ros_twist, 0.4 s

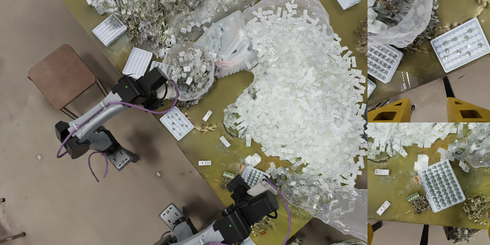R 276 -272 321, 51 1 -86, 1 -100 -1, 93. L 277 191 227, 31 -10 -95, -47 -88 -6, 26. Camera 136 -95 1357, 13 14 -98, 73 -69 0

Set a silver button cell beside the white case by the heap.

right_twist: {linear: {x: 0.000, y: 0.000, z: 0.000}, angular: {x: 0.00, y: 0.00, z: 0.00}}
right_gripper: {position: 0.093}
left_twist: {linear: {x: 0.003, y: -0.064, z: -0.085}, angular: {x: 0.12, y: 0.08, z: -0.44}}
left_gripper: {position: 0.025}
